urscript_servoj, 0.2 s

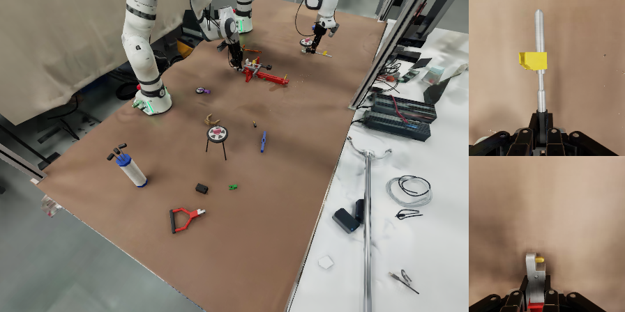R joints 55 26 11 -125 -42 152 -79, 245 -3 21, 26 1 -97, -4 100 0, 21. L joints -26 33 9 -103 -8 135 -10, 624 329 74, -2 -2 -100, -2 -100 2, 13. Camera 855 -1124 852, -29 49 -82, 87 49 -2
servoj([0.9542, 0.4510, 0.1904, -2.1878, -0.7334, 2.6496, -1.3845]) # right
rq_move(195) # right
servoj([-0.4567, 0.5845, 0.1623, -1.7941, -0.1483, 2.3532, -0.1799]) # left
rq_move(217) # left

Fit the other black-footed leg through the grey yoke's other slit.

rq_move(254) # right
servoj([-0.4639, 0.5487, 0.0887, -1.8395, -0.0859, 2.3771, 0.0584]) # left
rq_move(255) # left
